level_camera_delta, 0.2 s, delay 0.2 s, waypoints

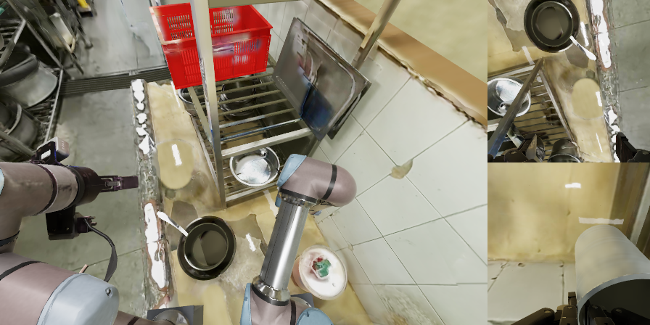R 376 1115 516, 39 89 22, -41 -4 91, 8. L -304 460 220, -3 87 49, -100 1 -7, 88. Camera 1432, 4 85 53, 100 -4 0

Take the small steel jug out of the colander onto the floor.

R515646470500537493492
